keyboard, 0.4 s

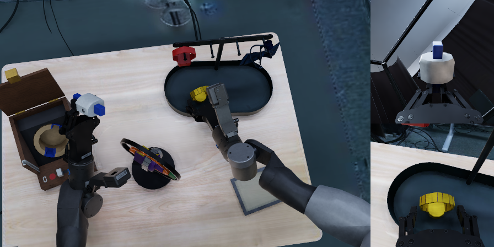R 48 1087 414, -31 51 80, 93 -1 37, 68. L -218 829 308, 9 -74 66, 60 57 56, 13. Camera 1121, 0 95 30, 100 0 0

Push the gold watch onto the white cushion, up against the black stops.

R> w1 x41 L> x13
